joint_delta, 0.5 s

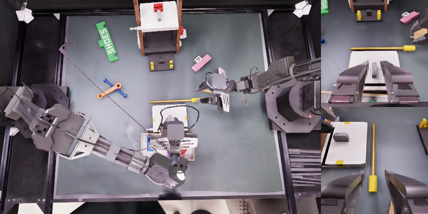R joints -10 -1 63 157 23 -167, 36 -109 60, -2 78 -62, 100 3 0, 31. L joints -26 48 -23 46 94 -128, -55 -9 75, 81 2 -58, 2 -100 0, 19. Camera -160 30 802, 21 0 -98, -2 -100 0

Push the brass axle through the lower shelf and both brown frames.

R503505501498502500499
